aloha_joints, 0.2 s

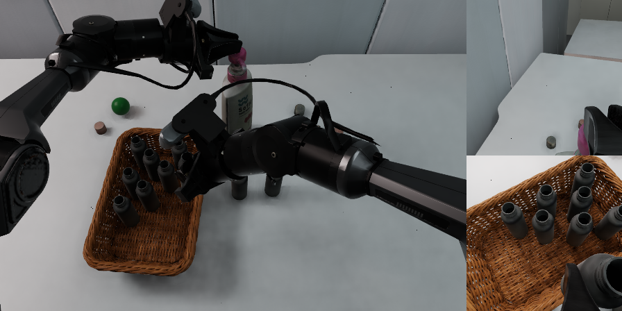R joints 46 106 -74 22 25 -25, 314 77 185, 33 59 -74, 81 -58 -11, 30. L joints -13 127 -108 91 -58 -78, 502 8 275, 33 -90 -27, -94 -34 0, 9. Camera 3 2 696, 55 1 -84, 0 -100 -1
[-0.232, 2.220, -1.886, 1.596, -1.007, -1.365, 0.09, 0.800, 1.842, -1.292, 0.387, 0.438, -0.433, 0.30]

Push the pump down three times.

[-0.232, 2.220, -1.886, 1.596, -1.007, -1.365, 0.09, 0.982, 1.948, -1.372, 0.186, 0.350, -0.203, 0.20]
